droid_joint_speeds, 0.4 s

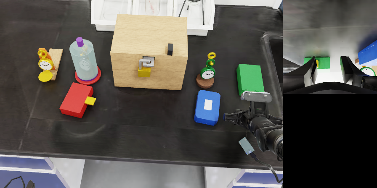R joints -2 118 -60 -15 -8 16, 498 -322 38, 74 -1 -67, 4 100 2, 38. L joints 0 0 1 -1 16 8, 185 303 170, 97 -1 -23, 4 99 14, 88. Camera 17 -17 816, 56 4 -82, 7 -100 0

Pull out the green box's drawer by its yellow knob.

[-0.07, 0.18, -0.09, -0.14, -0.04, 0.09, 0.58, 0.00, 0.00, 0.00, 0.00, 0.00, 0.00, 0.00]
